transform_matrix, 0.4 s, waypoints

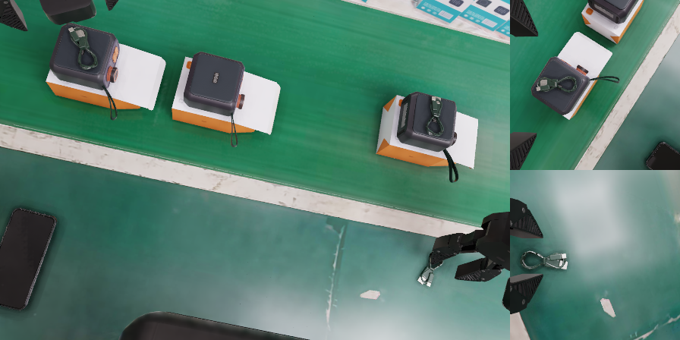R 261 -420 45, -22 9 -97, 34 94 1, 46. L 468 266 211, 0 0 -100, -52 85 0, 108. Camera 159 35 845, 23 -10 -97, 19 -97 15
right matrix: -0.914 0.337 -0.223 0.261 0.326 0.941 0.086 -0.420 0.239 0.005 -0.971 0.045; gripper: 0.046
left matrix: -0.853 -0.523 -0.001 0.468 -0.523 0.853 0.002 0.266 0.000 0.003 -1.000 0.211; gripper: 0.108

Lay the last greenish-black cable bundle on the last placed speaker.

right matrix: -0.911 0.345 -0.228 0.258 0.336 0.939 0.079 -0.411 0.241 -0.005 -0.970 0.046; gripper: 0.045
left gripper: 0.107
